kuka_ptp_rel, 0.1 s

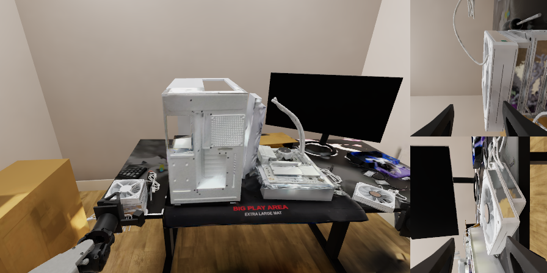R joints -8 -31 -16 87 -117 2 -21, 697 -613 79, 94 -30 -14, -13 4 -99, 51. L joints 17 55 -31 -104 -34 34 0, 700 354 114, 100 8 -1, -1 0 -100, 50. Torso joints -486. Base. Camera 146 59 572, 93 0 -38, -1 -100 0

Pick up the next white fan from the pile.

R: PTP_REL {A1 0.62, A2 0.59, A3 0.00, A4 -0.90, A5 0.22, A6 -0.58, A7 2.71}
R: GRIP(54.5)
L: PTP_REL {A1 -0.10, A2 -0.05, A3 0.08, A4 0.00, A5 0.00, A6 -0.02, A7 0.00}
L: GRIP(50.2)
